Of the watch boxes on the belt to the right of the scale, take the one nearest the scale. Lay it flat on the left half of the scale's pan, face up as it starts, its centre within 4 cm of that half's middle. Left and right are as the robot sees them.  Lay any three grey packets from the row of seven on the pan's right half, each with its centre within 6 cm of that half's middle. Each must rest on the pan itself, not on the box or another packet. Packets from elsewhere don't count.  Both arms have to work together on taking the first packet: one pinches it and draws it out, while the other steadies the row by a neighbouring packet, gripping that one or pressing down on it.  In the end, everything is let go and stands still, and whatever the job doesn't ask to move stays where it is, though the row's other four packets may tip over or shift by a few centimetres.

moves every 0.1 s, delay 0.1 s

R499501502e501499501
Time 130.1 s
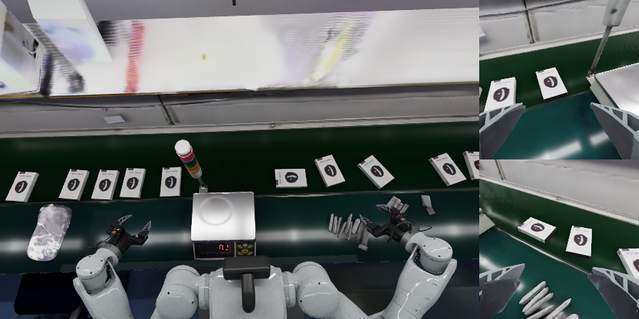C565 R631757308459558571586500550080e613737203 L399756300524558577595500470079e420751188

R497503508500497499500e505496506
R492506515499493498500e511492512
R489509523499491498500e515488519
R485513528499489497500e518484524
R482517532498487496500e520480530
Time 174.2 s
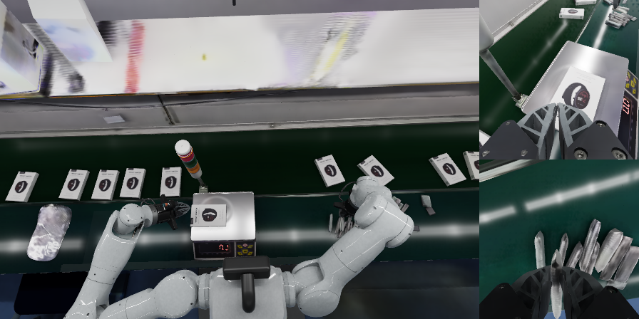C565 R620796309496599483597500475011e597670282 L446761312564569533546500411000e388716213

L492496494501497498500e506503486
L497499498e502501496
hold
hold
hold
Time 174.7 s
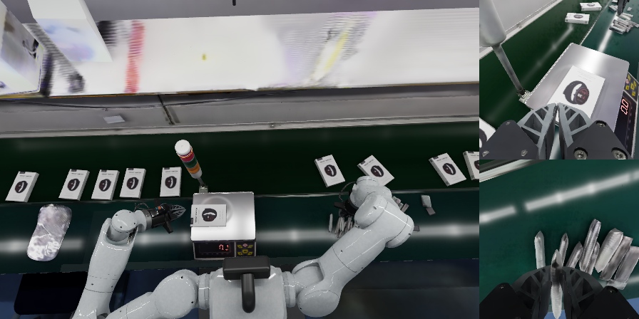C565 R620796309496599483597500475011e596670283 L442759310564567537550500413000e391717207

hold
R497498505501498500490e498498501
R487492518502493500490e491495503
R473485536505486500490e483491506
R457478550507478500490e474488508
R440473558508471500490e466485509
R422470559508466500490e458484509
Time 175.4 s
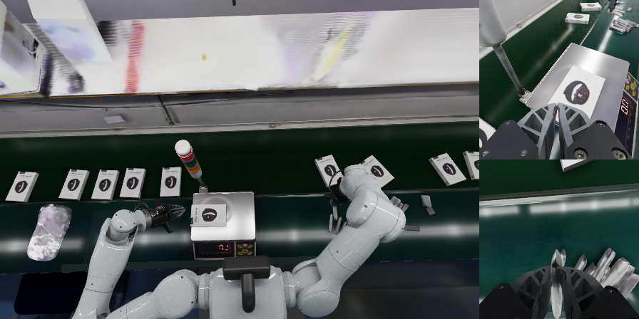C565 R608789325500599489600500500011e588666285 L442759310564567537550500413000e391717207

R407469553507462499490e452485508
R394471541506459498490e447486505
R384475525504457498490e444488502
R381482506501455498490e443492499
R383490489500455497490e443496496
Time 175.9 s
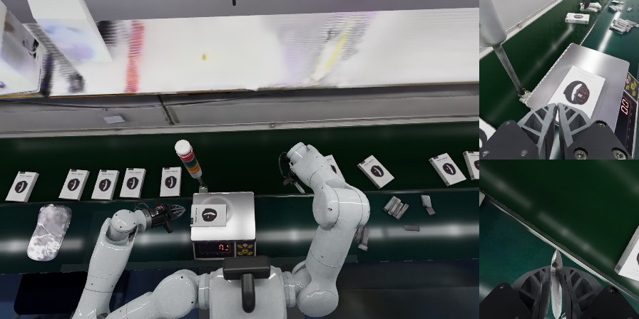C565 R558775346507600501575495566011e563659288 L442759310564567537550500413000e391717207

R390497474499458496490e444499493
R402503460497460495490e448502491
R416508453496463495490e453505490
R432511451495469495490e460506489
R449511455495475496490e467506490
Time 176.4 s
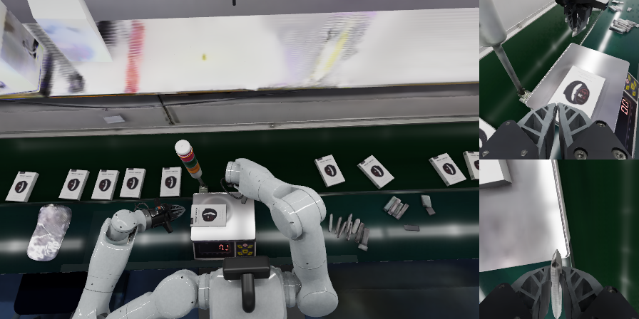C565 R509776331514599503513495599011e537659285 L442759310564567537550500413000e391717207

R464509466497481497490e477505492
R479505480499489499490e487503495
R490501491499496500490e495501498
R497500498
hold
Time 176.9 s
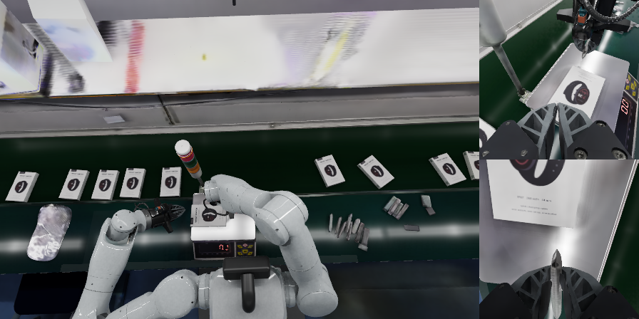C565 R496779319517598502490500599011e528661283 L442759310564567537550500413000e391717207

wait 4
R499505500
R499510500
R500513499e507510516
R501513500e510511518
R499513498
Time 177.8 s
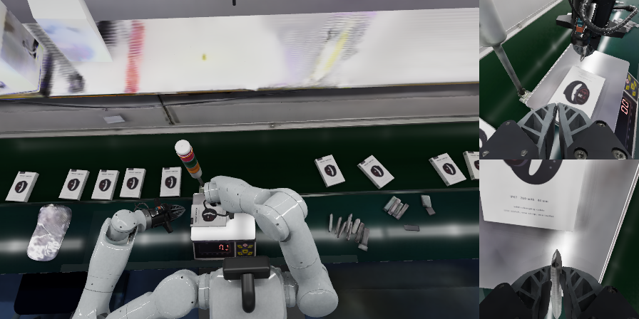C565 R496783319518598503489499599011e529664286 L442759310564567537550500413000e391717207

R499513499
R500510499
R501508499e506507510
R501504500e507505508
R499501499
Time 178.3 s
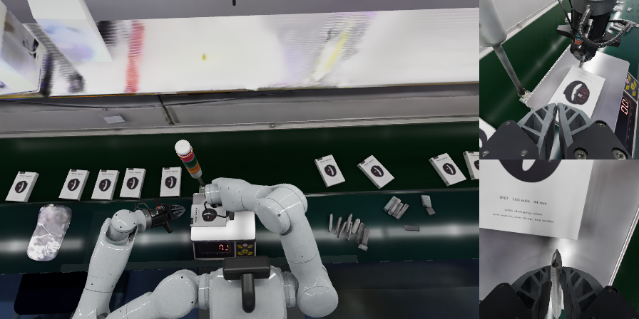C565 R496788319517598502489499599011e530667290 L442759310564567537550500413000e391717207

R499500500500500500522
R500500500500500500522
R501500500500500500516
hold
hold
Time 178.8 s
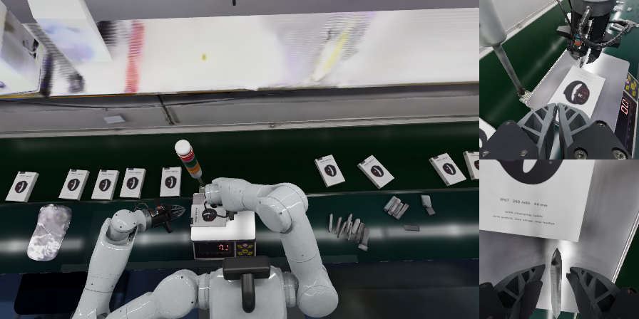C565 R495788319517599502489500599032e531668291 L442759310564567537550500413000e391717207

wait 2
R500495500
R500489500
R500486501
R500486501
R500486501
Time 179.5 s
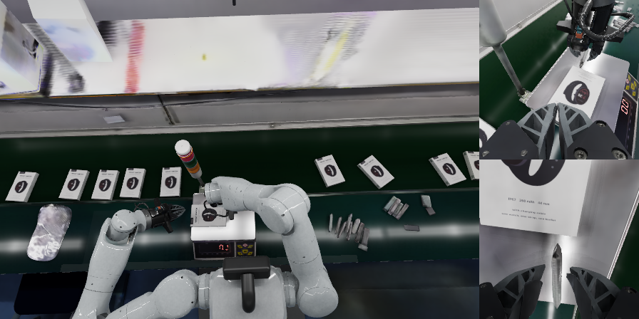C565 R495784319517599502489500599032e532666290 L442759310564567537550500413000e391717207

R500486501
R500486501
R500487500
R500492500
R500497501
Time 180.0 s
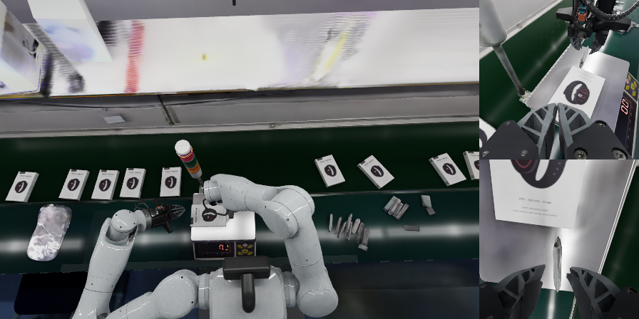C565 R495778319517599502489500599032e533663287 L442759310564567537550500413000e391717207

hold
hold
R503499504501502501500e503499500
R514497515502507502500e511496501
R530494530504514504500e521493502
R546492542505521505500e531491503
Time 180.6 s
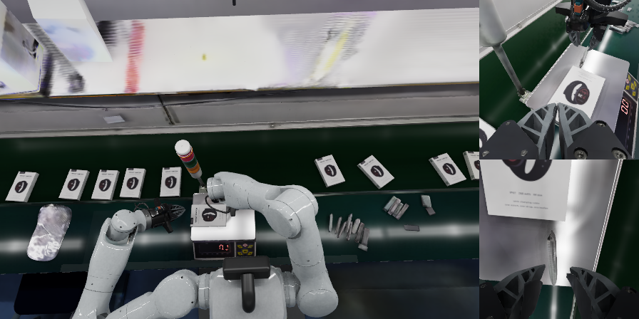C565 R499777323515599503496497600032e537661287 L442759310564567537550500413000e391717207

R562491547506527506500e540491502
R578493548507532508500e549491500
R593496542508536509500e556492497
R605501531507540508500e560495494
R611509515505542508500e562500491
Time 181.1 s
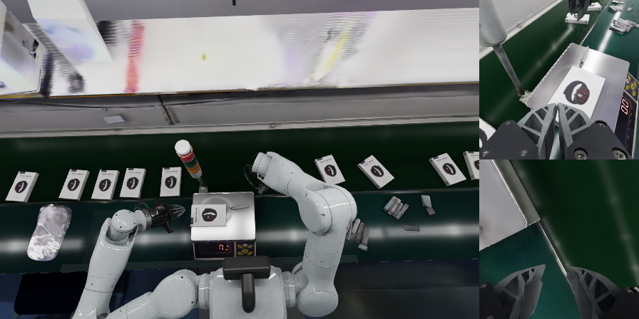C565 R537774345505599511550488586032e560658286 L442759310564567537550500413000e391717207

R612518498504544508500e562504487
R608527478501545507500e561509484
R599535461499543506500e557513482
R584540448497540505500e552516480
R567541438494537505500e546518480
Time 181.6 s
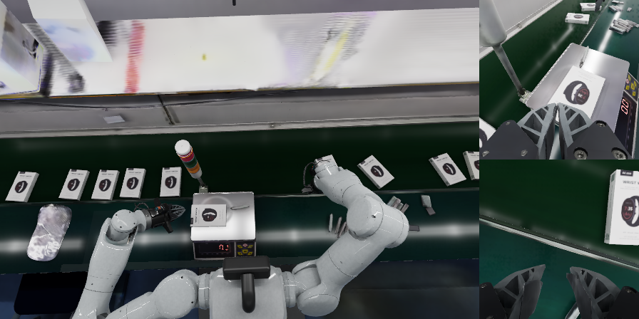C565 R590786336503599512597494525032e589661279 L442759310564567537550500413000e391717207

R549539437493532504500e538518482
R534534443493526503500e530517484
R520526455494519503500e521513488
R510515473497511501500e512508493
R504506489499504500500e505503496
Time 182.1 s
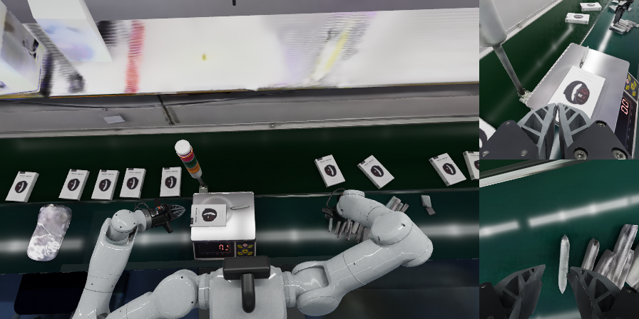C565 R609803308501600501598499479032e605669271 L442759310564567537550500413000e391717207

R500501498
hold
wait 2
R502504499
R502509498
R502512498
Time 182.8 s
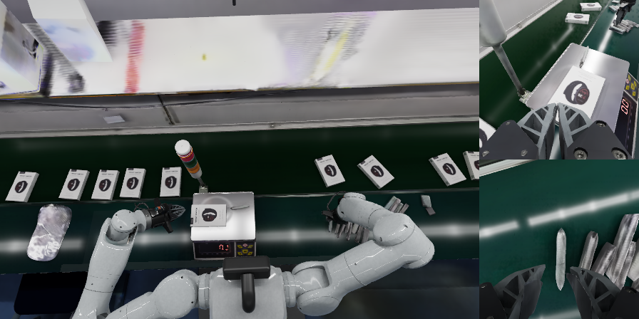C565 R610805306500600500597500477032e607671270 L442759310564567537550500413000e391717207

R501512499
R501511500
R501510500
R501509500
R501509500
